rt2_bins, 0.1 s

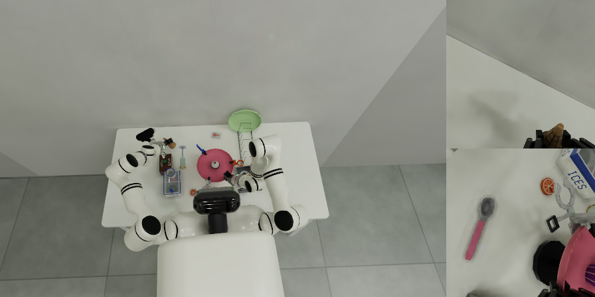R 323 -59 115, 43 32 -84, 67 51 54, 6. L 566 246 121, 61 -13 -78, 25 -91 34, 25. Camera -187 -10 1438, 46 -3 -89, -9 -100 -1

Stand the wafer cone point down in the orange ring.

0 128 128 128 128 128 128 255 125 124 133 111 132 140 166
